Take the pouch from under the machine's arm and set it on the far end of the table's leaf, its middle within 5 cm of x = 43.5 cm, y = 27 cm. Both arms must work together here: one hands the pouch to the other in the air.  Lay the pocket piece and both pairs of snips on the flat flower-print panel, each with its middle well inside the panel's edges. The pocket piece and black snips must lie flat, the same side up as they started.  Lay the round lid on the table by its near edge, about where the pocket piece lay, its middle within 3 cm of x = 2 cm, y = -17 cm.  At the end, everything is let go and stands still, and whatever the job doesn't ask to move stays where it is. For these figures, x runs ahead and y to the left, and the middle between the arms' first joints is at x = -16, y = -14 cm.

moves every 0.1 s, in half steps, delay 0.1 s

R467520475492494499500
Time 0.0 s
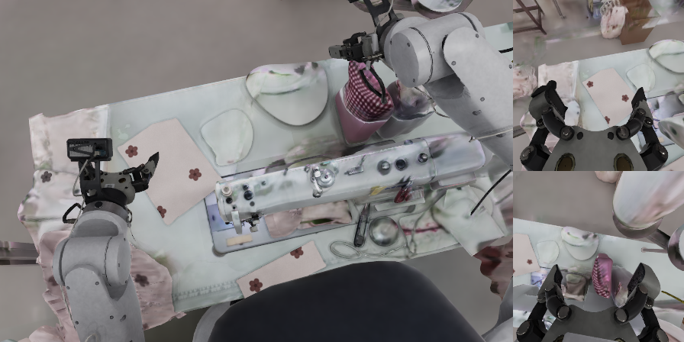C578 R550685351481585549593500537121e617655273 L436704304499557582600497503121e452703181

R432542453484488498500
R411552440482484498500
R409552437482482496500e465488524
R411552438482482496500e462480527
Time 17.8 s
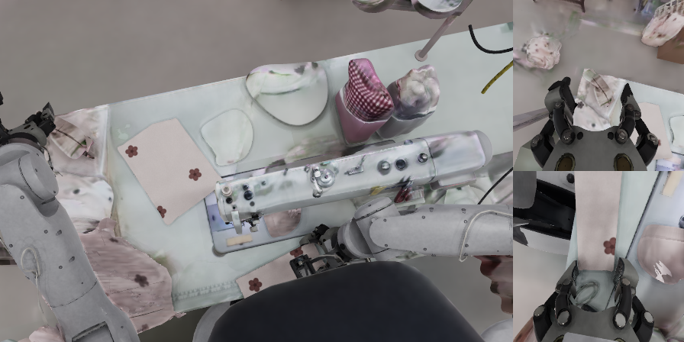C578 R536753255463591482454499589065e630660259 L386704322468566568589497546084e436695212

R508504483498506500500
R512502473498514500500
R517502466498516498500
R517502466498516498500
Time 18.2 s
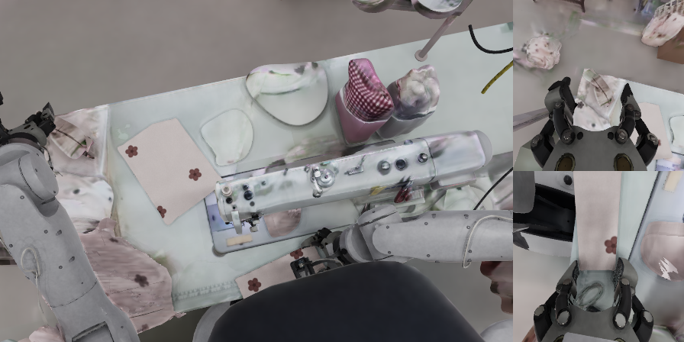C578 R537753253462591485460499592064e632660258 L386704322468566568589497546084e436695212

R504500472496506514514
R491500479496498528514
R491504489496498530509
R491506489496498530500
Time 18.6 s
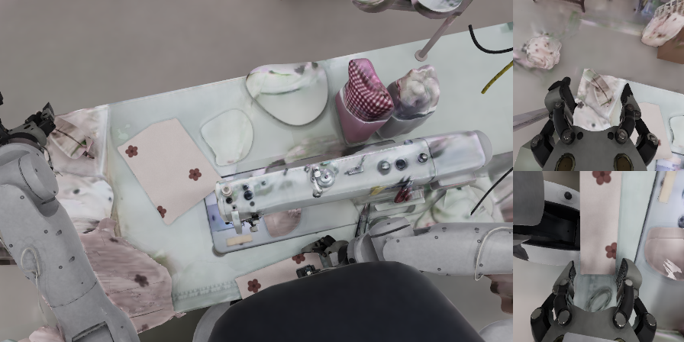C578 R534752248446583485464494593078e635659253 L386704322468566568589497546084e436695212

R491506489498498530500
R492506487496500530500
R490504487496498530500
R489506489496498530500
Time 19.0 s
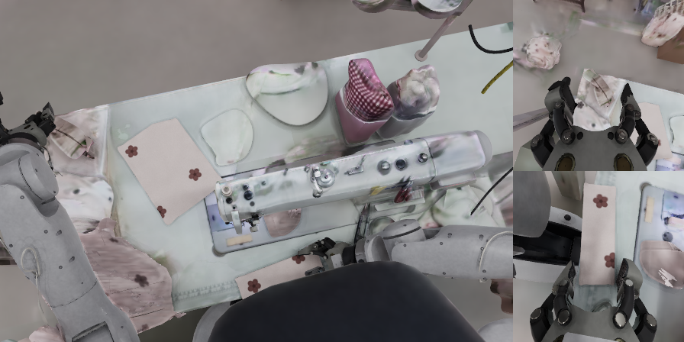C578 R530752247428568483465486592078e637659250 L386704322468566568589497546084e436695212

R495506491498498516490
R503508492498498502490
R503504492498500500494
R505506493
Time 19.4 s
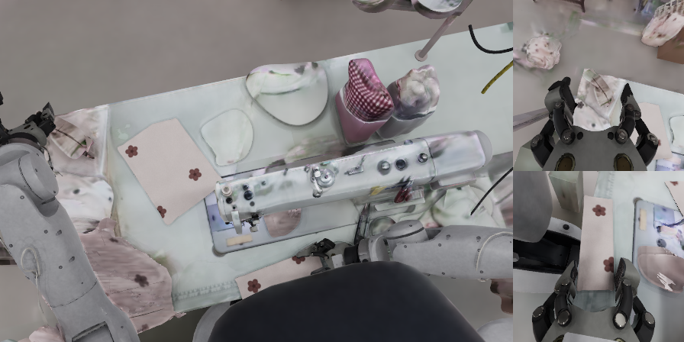C578 R528752247423562482465483592070e636661250 L386704322468566568589497546084e436695212

R505506493
R505506493
R505506493498500498485
R505504495498500498485
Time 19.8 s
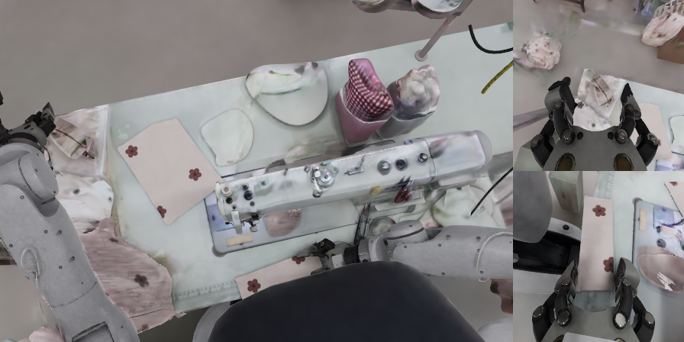C578 R528752247423561482466483592069e636661250 L386704322468566568589497546084e436695212

R505504493498498498487
R505506493498498498487
R505506495498500498488
R505506495
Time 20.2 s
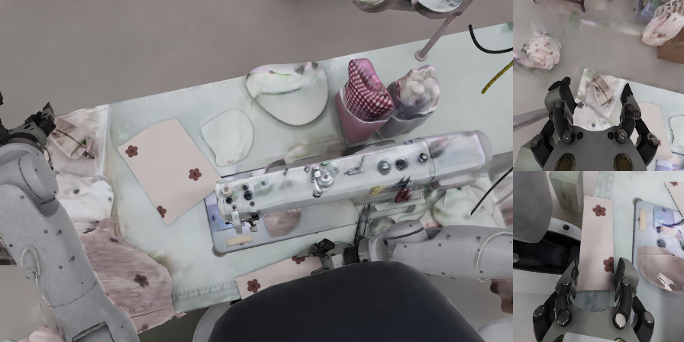C578 R528752247423561482466484592067e637660250 L386704322468566568589497546084e436695212

R505506495
R505506495
R505506495
R505506495
R505506495
R505506495
R505506495
R505506495
R505506495
R505506495
R505506495
R505506495
R507498491498500500490
R512490487498498502490
R510470489497498504490
R500452498497500506490
R464442499497504510490
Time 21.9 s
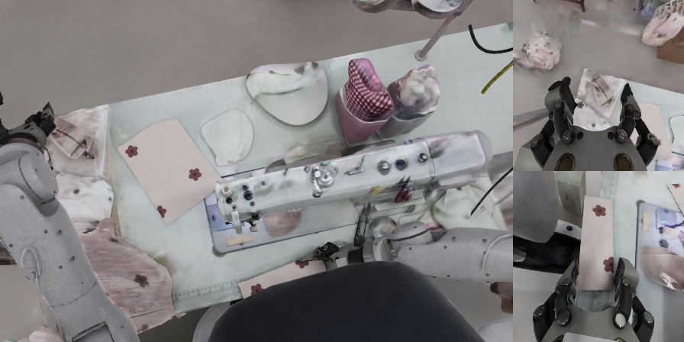C578 R530750244423561480464486592067e638659249 L386704322468566568589497546084e436695212

R436440496495510509490
R405452483493512509490
R388464477491512509490
R379474470489512507490
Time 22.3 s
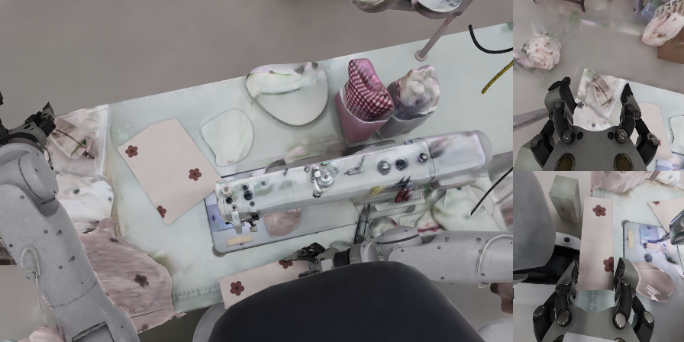C578 R517741244419557484473488596067e635662251 L386704322468566568589497546084e436695212

R379476472489514507490
R377474471487514508490
R378476474485514506490
R380472480481516504490
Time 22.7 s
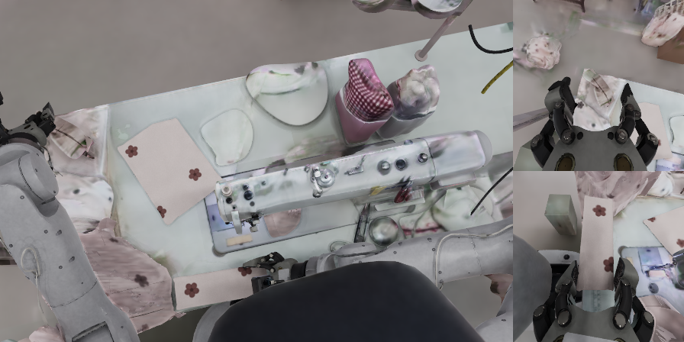C578 R491738239416554490487498599067e617677259 L386704322468566568589497546084e436695212

R379466484477516503490
R380470504481522504490
R380474520488528502490
R390488536494532499490
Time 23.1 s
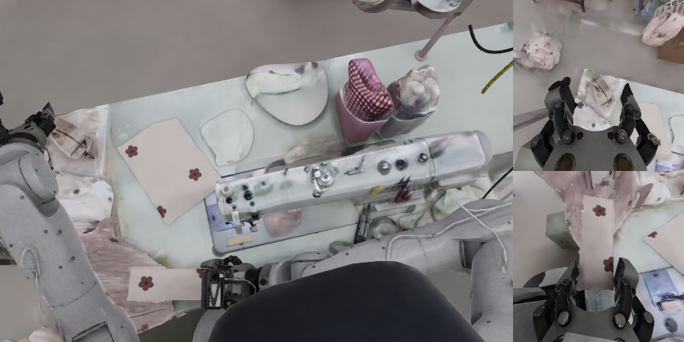C578 R468734240415553498504510599067e597688260 L386704322468566568589497546084e436695212

R397494547500534500490
R409494561502536498490
R418490568502536498490
R441484577502536500490e430516477
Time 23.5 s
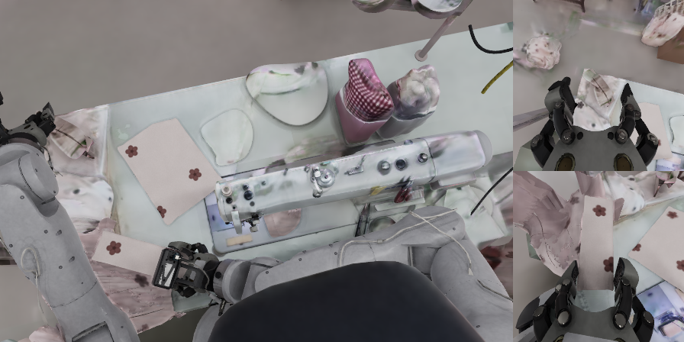C578 R450734253419555521530509595067e579694258 L386704322468566568589497546084e436695212

R461486582504536501490e445512476
R482504576504538497490
R491516567507536491490
R498526560508534489490
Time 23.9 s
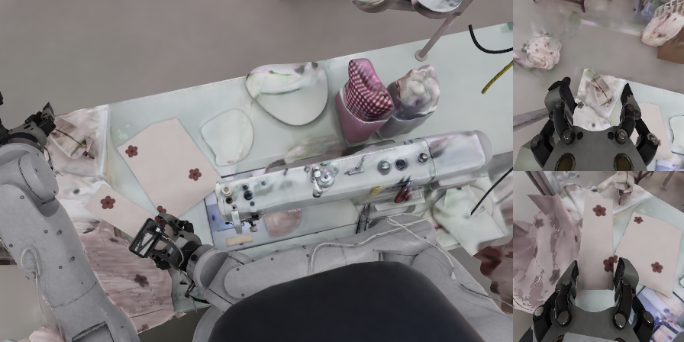C578 R446735267428556541552504585067e569696254 L386704322468566568589497546084e436695212

R498528558508534489490e451512461
R500532559506534487490e448514453
R503538553502536488490
R501538553502534488490
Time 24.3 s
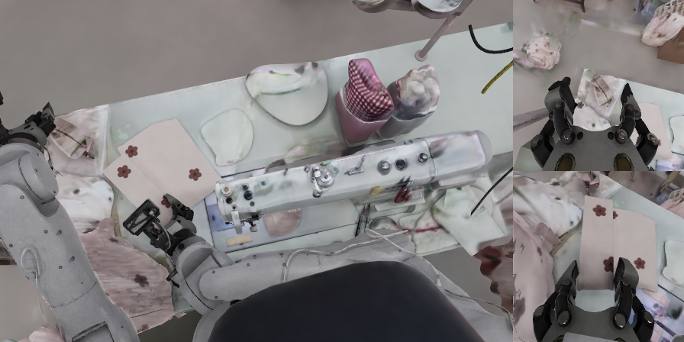C578 R447742282450560562574493567067e557697247 L386704322468566568589497546084e436695212

R497538550502530488490
R493532535499520494490e448498451
R493532519496514497490e462500455
R497528508494510497515
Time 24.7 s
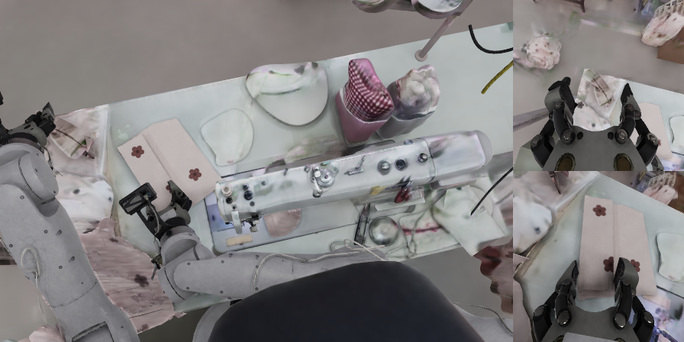C578 R447749289463562569582488555067e547696241 L386704322468566568589497546084e436695212

R495518505496504497515
R496508503498502500510
R501506504e496504485
R504504501e500506486
